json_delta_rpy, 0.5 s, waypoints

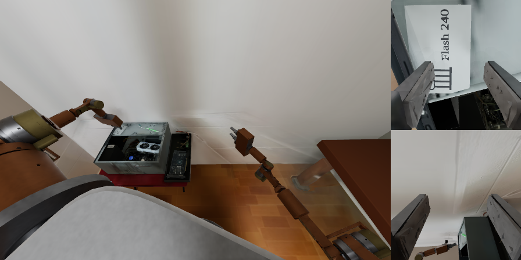R 704 41 277, 64 76 -10, -4 -10 -99, 44. L 501 844 215, 21 3 -98, 12 -99 0, 37. Base. Head 23 49. Camera 114 22 919, 60 28 -75, 38 -92 -4

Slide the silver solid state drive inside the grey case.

{"right": {"position": {"x": -0.1, "y": -0.1, "z": -0.2}, "rotation": {"roll": -0.1, "pitch": 0.0, "yaw": 0.0}, "grip": 0.52}, "left": {"position": {"x": 12.3, "y": 18.2, "z": -29.8}, "rotation": {"roll": -0.1, "pitch": -0.1, "yaw": 0.1}}, "head": {"pan": 0.0, "tilt": -0.1}}
